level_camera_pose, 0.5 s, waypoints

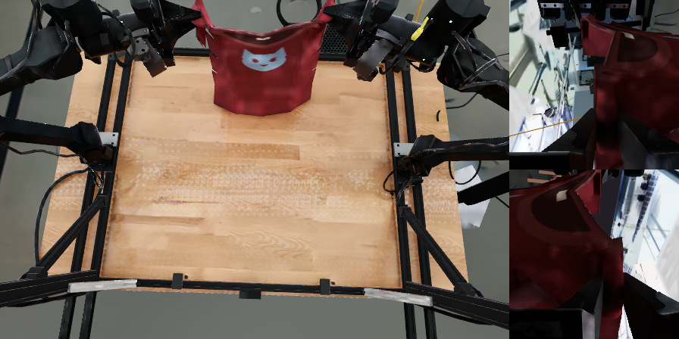R 134 451 399, -94 -2 33, -1 -99 -11, 12. L -104 464 401, 97 1 25, -4 100 9, 12. Camera 913, 1 97 25, 100 -1 0
R534613350406498533499401489012 L474616350597501525496600509012

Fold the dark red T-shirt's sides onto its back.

R532609353401485504514402487000 L475611353599488496513599511000
